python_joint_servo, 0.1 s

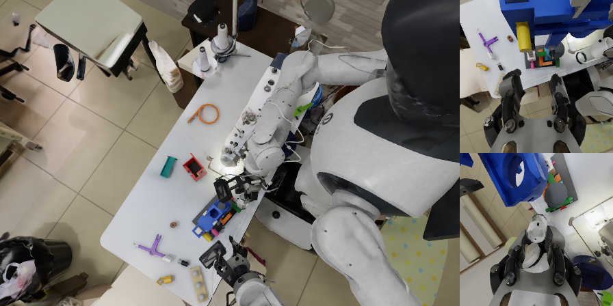R joints -19 -98 7 -93 -3 48 62, 210 253 233, -8 53 -85, 70 -58 -43, 37. L joints 4 58 17 -138 20 -27 -25, 191 425 255, 59 -21 -78, -31 -95 2, 54. Camera 237 308 1017, 12 -21 -97, -87 -50 0
right.servo_j([-0.324, -1.705, 0.121, -1.620, -0.052, 0.837, 1.074])
right.gripper.move(0.037)
left.servo_j([0.067, 1.014, 0.295, -2.408, 0.354, -0.474, -0.442])
left.gripper.move(0.054)

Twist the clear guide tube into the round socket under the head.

right.gripper.move(0.000)
left.servo_j([-0.095, 1.229, 0.687, -2.382, 0.815, -0.505, -0.033])
